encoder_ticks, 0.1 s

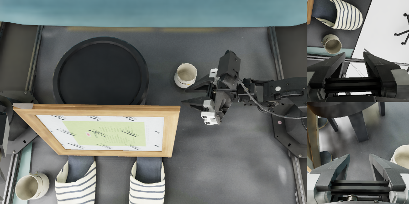R joints -8 -10 59 1 -20 15, 57 -86 126, 13 86 -49, 93 -27 -23, 35. L joints -39 -37 33 -9 71 -61, -177 295 261, -36 -20 -91, -84 -35 41, 32. Camera -128 -2 681, 29 2 -96, 1 -100 -1
1954,1932,2721,2056,1821,2216,35,1604,1624,2427,1947,2861,1354,32

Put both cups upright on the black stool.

1906,1925,2687,2012,1928,2236,34,1550,1630,2470,1966,2850,1251,32
